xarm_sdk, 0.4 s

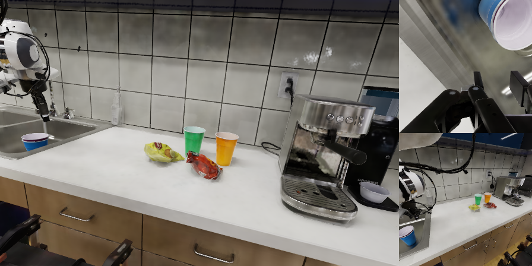R 607 488 106, 27 10 -96, 50 84 23, 34. Camera -29 -272 329, 94 17 -28, 21 -97 10
arm.set_servo_cartesian([607.3, 487.6, 106.5, 166.4, 10.3, 146.8])
arm.set_gripper_position(336)

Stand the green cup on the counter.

arm.set_servo_cartesian([687.1, 320.8, 121.0, 173.9, 13.5, 157.0])
arm.set_gripper_position(332)
